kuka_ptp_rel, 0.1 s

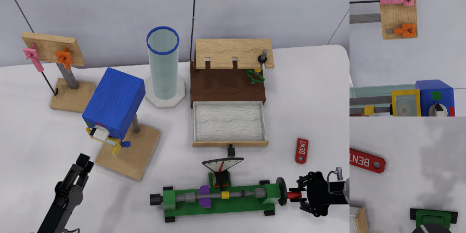R joints 4 73 72 92 90 -62 -87, 275 -247 93, 19 49 -85, -98 3 -20, 15. L joints -5 -74 -8 -98 108 67 -57, 333 178 256, 89 -46 0, 0 0 100, 29. Camera 133 33 914, 39 -4 -92, -9 -100 0

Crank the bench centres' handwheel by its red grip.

R: PTP_REL {A1 0.34, A2 -0.06, A3 0.06, A4 -0.23, A5 0.11, A6 -0.06, A7 0.02}
R: GRIP(9.9)
L: GRIP(29.6)
